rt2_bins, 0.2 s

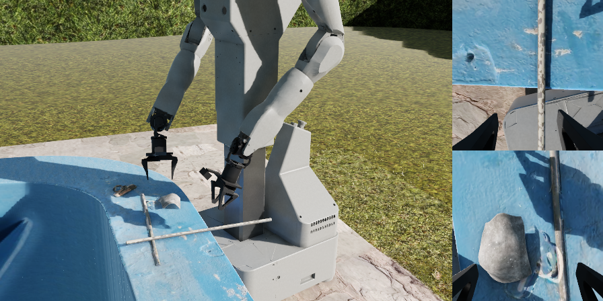R 288 -155 119, 22 41 -89, 91 -41 4, 89. L 229 155 113, 42 -8 -90, -22 -98 -1, 53. Base. Camera 1107 1472 884, -53 -77 -34, -82 57 0

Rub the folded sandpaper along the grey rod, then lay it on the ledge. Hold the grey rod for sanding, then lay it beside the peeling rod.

0 121 134 121 129 131 133 2 118 124 120 128 131 127 106 128 128 128
